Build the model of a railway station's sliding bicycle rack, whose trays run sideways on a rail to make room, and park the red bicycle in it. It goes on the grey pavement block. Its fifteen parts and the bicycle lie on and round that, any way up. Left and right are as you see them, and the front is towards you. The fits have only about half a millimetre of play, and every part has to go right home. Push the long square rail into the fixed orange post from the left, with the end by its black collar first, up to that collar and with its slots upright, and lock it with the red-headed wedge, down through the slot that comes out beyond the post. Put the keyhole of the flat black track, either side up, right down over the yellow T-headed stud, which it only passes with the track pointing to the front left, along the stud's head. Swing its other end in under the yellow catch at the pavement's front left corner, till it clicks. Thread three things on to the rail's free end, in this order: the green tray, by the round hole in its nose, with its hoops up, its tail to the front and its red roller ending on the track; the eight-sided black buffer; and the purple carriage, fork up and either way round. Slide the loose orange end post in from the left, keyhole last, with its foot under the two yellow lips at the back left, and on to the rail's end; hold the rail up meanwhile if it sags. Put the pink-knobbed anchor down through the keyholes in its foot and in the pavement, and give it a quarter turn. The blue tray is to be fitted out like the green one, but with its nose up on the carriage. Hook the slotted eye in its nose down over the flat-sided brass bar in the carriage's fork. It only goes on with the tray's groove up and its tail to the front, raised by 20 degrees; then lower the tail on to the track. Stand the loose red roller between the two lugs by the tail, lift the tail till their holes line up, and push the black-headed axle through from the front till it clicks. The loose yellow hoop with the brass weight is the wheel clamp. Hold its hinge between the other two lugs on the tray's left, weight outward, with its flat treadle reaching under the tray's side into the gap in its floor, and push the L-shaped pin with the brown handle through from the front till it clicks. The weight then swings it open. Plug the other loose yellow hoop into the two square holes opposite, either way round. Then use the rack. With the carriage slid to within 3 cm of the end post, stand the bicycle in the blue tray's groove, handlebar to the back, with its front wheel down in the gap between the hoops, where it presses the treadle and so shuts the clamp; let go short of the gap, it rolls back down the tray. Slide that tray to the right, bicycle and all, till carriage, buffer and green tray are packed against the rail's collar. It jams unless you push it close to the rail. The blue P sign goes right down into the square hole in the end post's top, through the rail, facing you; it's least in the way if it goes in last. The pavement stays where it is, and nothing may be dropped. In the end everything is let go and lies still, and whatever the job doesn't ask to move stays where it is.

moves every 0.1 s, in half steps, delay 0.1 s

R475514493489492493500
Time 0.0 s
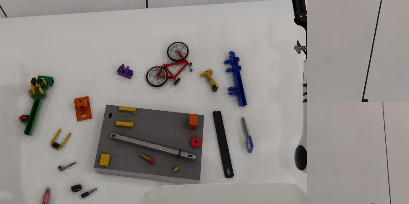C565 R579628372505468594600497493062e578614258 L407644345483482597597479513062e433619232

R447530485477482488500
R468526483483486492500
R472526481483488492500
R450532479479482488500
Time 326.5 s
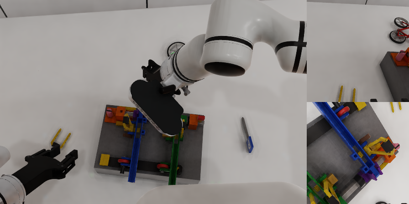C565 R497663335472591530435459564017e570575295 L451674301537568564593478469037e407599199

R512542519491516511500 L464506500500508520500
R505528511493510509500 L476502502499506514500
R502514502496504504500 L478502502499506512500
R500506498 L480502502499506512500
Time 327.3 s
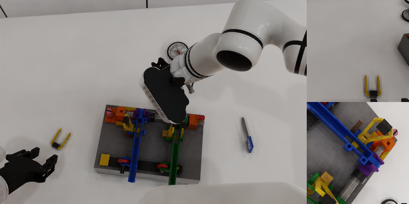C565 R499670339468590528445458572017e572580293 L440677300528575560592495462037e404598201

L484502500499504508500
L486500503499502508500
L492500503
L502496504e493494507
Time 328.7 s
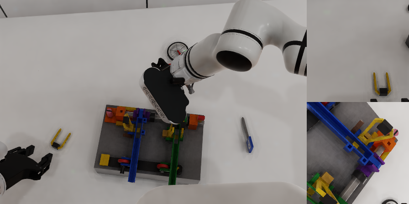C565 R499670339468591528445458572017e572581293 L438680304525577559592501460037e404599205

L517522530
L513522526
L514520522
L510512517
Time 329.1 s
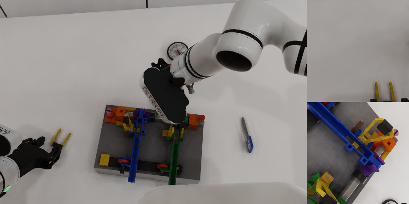C565 R499670339468591528445458572017e572581293 L440684309525577559592501460037e406603211

L509512511
L507512509
L507514509
L507512511
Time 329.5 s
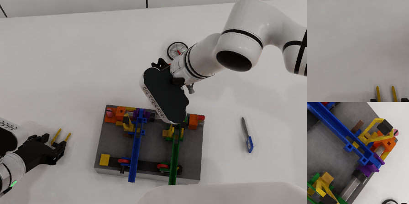C565 R499670339468591528445458572017e572581293 L441687311525577559592501460037e407605213

L507510507
L508508505500502500496
L506508505
L504504504500500498463
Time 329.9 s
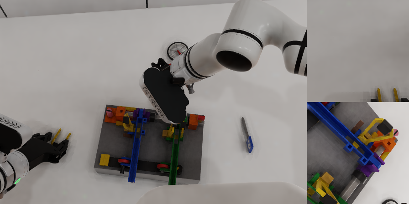C565 R499670339468591528445458572017e572581293 L442689313525577559591501459036e408606215

L504502500500500498465
L502502498500500500472
L502502498500500500472
L502500498500500500472
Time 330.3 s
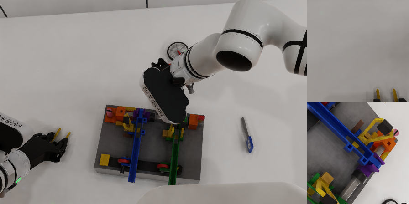C565 R499670339468591528445458572017e572581293 L443689313526576559591501459029e408606216

hold
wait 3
L502466500498498498490
L504432500496496496490
L512406505493492487490
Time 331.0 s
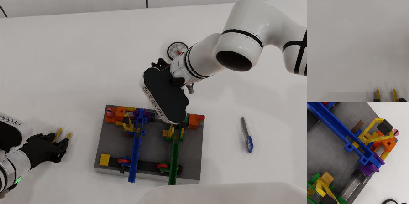C565 R499670339468591528445458572017e572581293 L444685313526577558592498461029e408605215

L520400500486486480490
L526410503484486478490
L528426503484486476490e472472533
L526444501482484476490e478476536
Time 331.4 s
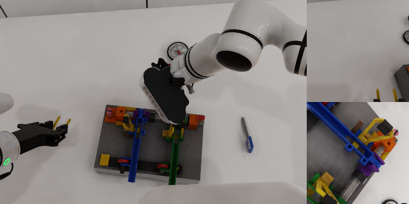C565 R499670339468591528445458572017e572581293 L449665312534579552594476475029e403601219

L526448505482484478490
L530456503482482478490
L530462505482482478490
L530468503480484480490
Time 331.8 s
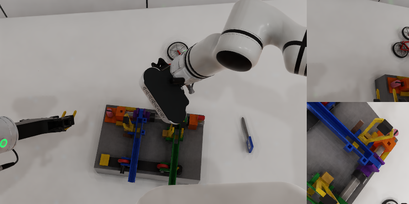C565 R499670339468591528445458572017e572581293 L454657312539579547591460491029e401599225

L528470505478482480490
L528474503478482480490
L528476503478482480490
L530478503478482480490
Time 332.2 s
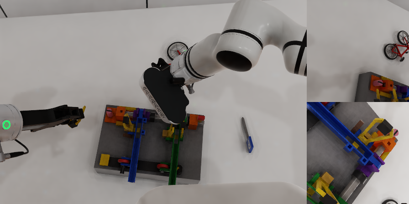C565 R499670339468591528445458572017e572581293 L460652312546580539583446512029e401598232

L530480505478482480490
L530480503476482481490
L532480503476482481490
L534480503476482481490
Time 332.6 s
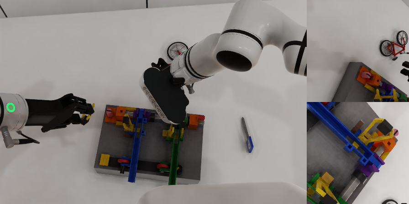C565 R499670339468591528445458572017e572581293 L466649312552579532572439534029e402597239

L532482503474482483490
L530480503474482483490
L532480503474482483490
L532484503473482485490
